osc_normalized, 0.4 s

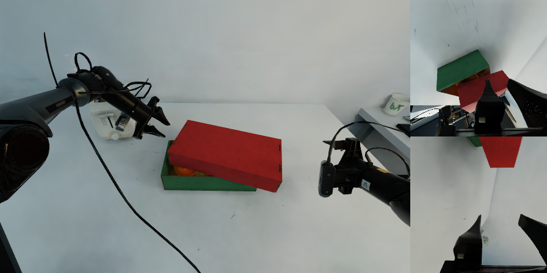R 333 -329 146, 89 0 -45, 45 10 89, 77. L 451 157 141, 17 -57 -80, 89 -26 37, 39. Camera 15 32 512, 73 -2 -68, -1 -100 2

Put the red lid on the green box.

[-0.032, 0.096, -0.107, 0.383, 0.535, -0.290, -0.10, -0.037, -0.059, -0.019, 0.041, -0.043, 0.010, 0.20]
